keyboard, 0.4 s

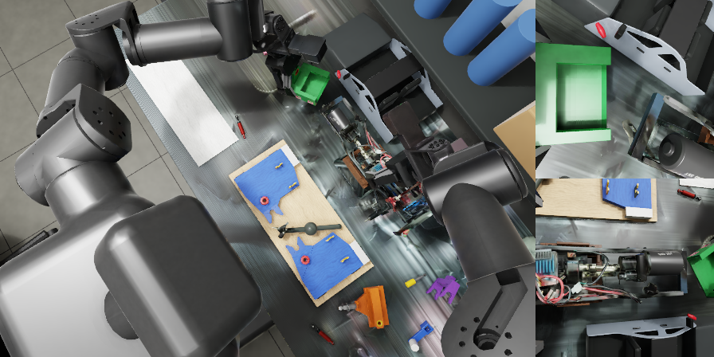R 264 819 195, -20 94 27, 83 1 56, 107. L 83 908 434, 45 87 -20, -47 3 -88, 84. Camera 1026, 0 98 19, 100 0 0

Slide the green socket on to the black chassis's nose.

L> d17 r15 s7 i2 e19 j5 x42
